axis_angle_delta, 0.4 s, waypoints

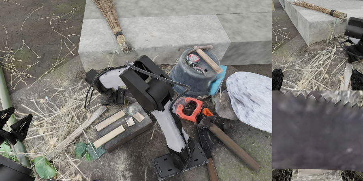R 353 -43 33, 17 -19 -97, -34 -93 12, 59. L 287 294 247, 75 -65 -17, -64 -76 6, 81. Camera -100 7 795, 53 -18 -83, -32 -95 0

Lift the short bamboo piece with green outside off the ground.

right position: 0.0 0.3 -0.2; rotation: 0.50 -0.86 0.12 0.5; gripper: 5.4
left position: 0.0 0.0 0.0; rotation: 0.37 -0.77 -0.52 0.5; gripper: 8.2
